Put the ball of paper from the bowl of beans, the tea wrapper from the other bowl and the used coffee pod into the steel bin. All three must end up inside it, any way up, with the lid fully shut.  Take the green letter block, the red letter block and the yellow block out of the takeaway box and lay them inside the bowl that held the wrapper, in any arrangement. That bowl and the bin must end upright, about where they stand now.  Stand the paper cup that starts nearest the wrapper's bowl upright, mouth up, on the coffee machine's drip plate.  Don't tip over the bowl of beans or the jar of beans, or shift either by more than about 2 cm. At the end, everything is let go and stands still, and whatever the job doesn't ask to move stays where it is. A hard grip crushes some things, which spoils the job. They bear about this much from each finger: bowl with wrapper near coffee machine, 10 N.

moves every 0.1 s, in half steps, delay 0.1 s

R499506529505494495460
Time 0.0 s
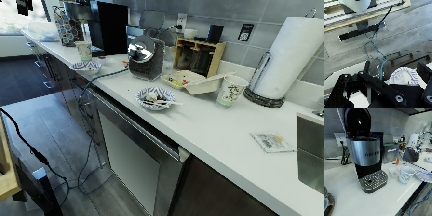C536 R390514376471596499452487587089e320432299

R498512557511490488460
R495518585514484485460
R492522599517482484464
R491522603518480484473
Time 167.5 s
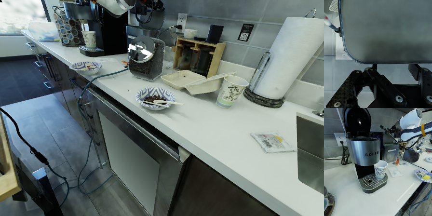C536 R495494514565535567429499570064e387479382

R496522501488500505500
R498522501488500505500
R498522501489500503500
R498522501489500503500
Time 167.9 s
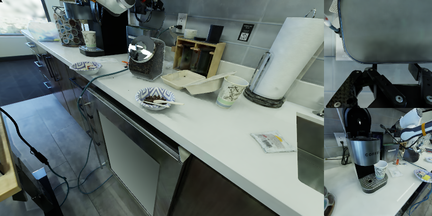C536 R495494514565536567429498570064e387478381

R498522501489500503500
R498522501491500504500
R498522501493500502500
R500520502493500502500
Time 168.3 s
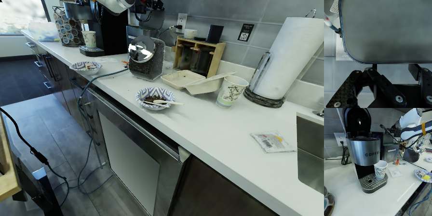C536 R495494514565537566429499570064e387478381

R500520502493500502500
R488518491490500506500
R476516480487500509500
R460514463484500515500
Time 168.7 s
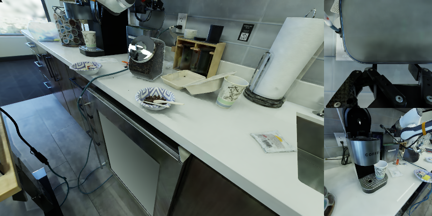C536 R495494514565538566429500570064e386477381

R447512447479500519500
R430518433476500521500
R419524420474500522500
R413534410471500526500
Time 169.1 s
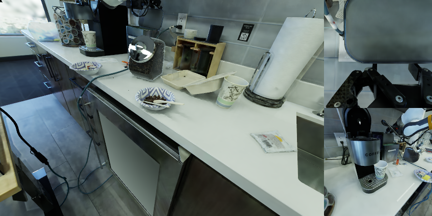C536 R490493510562545564429499570064e383467378

R410542405468500527500
R411534401471500526500
R416518398473500524500
R421498397476500523500
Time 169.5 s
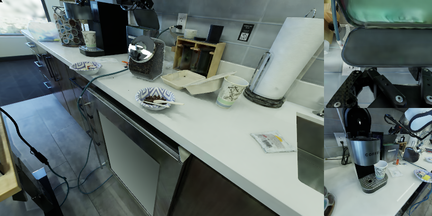C536 R478499500556561556429500570064e376454370

R428484401479500519500
R448478421486498515500
R456478429491500512500
R464480437493500511500
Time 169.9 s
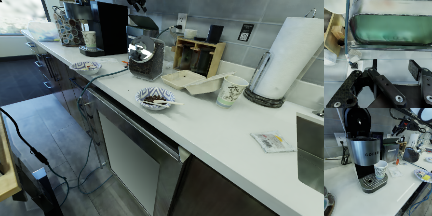C536 R468499490550571549429501570064e370444363

R471484443494500509500
R475482450494500509500
R484480459496500507500
R488480464499500506500
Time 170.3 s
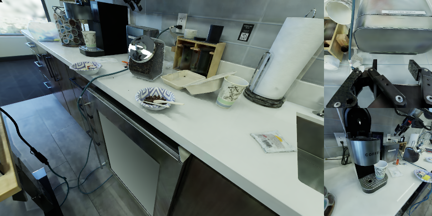C536 R462499484547576546429502570064e367440358

R494480467
R495480470499500506500
R495480470
R497478472
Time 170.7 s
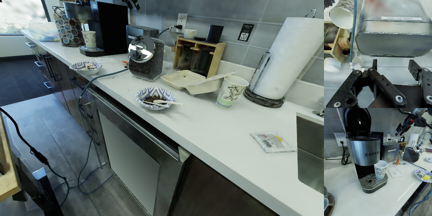C536 R460498482545577544428502570064e365438356

R498478475501502504500
R502480478
R505482481
R508482485
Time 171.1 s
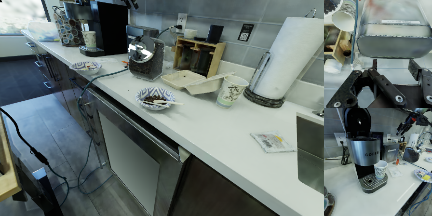C536 R458498480545578543428502570064e364437354

R509484488
R509484488
R509482488
R509484490
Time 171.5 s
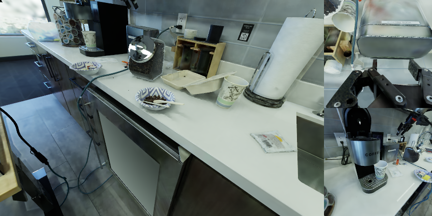C536 R458497479544578544429501570064e364437354

R508488492
R503494495
R502500499
hold
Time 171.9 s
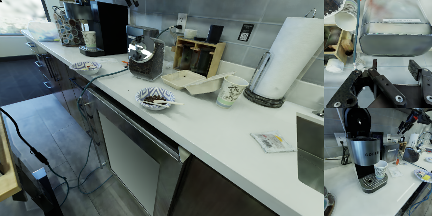C536 R459495478544578544429500570064e364436353

hold
hold
hold
hold
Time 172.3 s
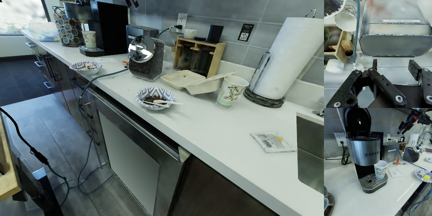C536 R459495478544578544429500570064e364436353

hold
hold
hold
hold
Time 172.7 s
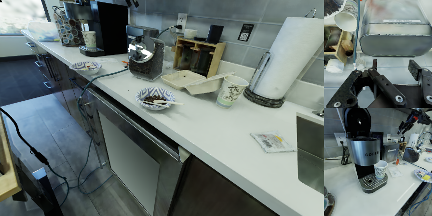C536 R459495478544578544429500570064e364436353

hold
hold
hold
hold
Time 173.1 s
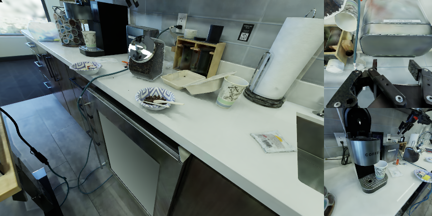C536 R459495478544578544429500570064e364436353

hold
hold
hold
hold
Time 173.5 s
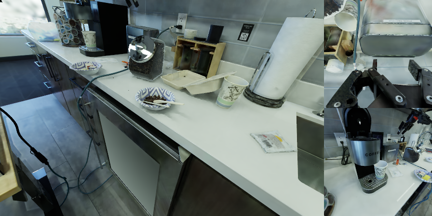C536 R459495478544578544429500570064e364436353

done
